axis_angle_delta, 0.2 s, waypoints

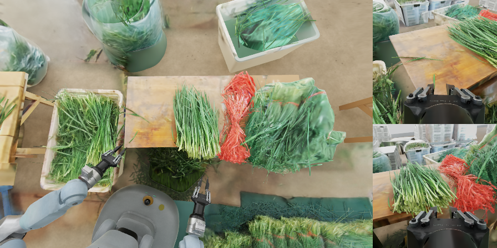R 446 -270 620, 88 6 -47, 5 -100 -4, 26. L 443 190 571, 76 -18 -63, -20 -98 4, 27. Camera 544 -134 1495, 15 5 -99, 35 -94 0

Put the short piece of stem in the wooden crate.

right position: 1.2 -2.1 1.8; rotation: -0.36 0.91 -0.21 4.7; gripper: 2.6
left position: 1.3 0.7 -0.3; rotation: 0.37 0.92 -0.09 11.8; gripper: 2.6
